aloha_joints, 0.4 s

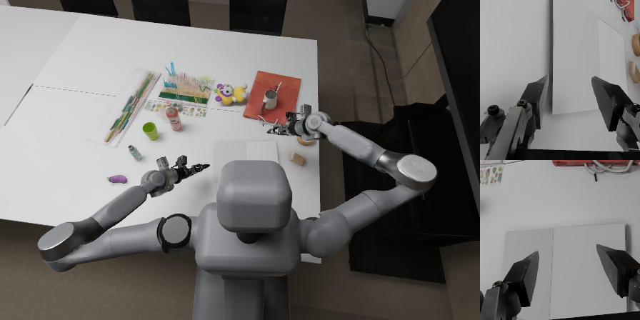R joints 59 30 -94 107 150 -33 26, 531 -126 190, 38 48 -80, 19 -88 -44, 61. L joints 147 -9 -89 -130 -125 17 -8, 378 203 105, 55 -57 -61, 2 -72 69, 44. Camera -155 27 1206, 46 1 -89, 3 -100 1
[2.564, -0.157, -1.561, -2.265, -2.188, 0.303, -0.147, 0.50, 1.034, 0.530, -1.647, 1.874, 2.614, -0.570, 0.445, 0.69]

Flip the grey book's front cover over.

[2.573, -0.079, -1.537, -2.248, -2.254, 0.255, -0.175, 0.49, 1.042, 0.627, -1.634, 1.852, 2.842, -0.449, 0.579, 0.68]
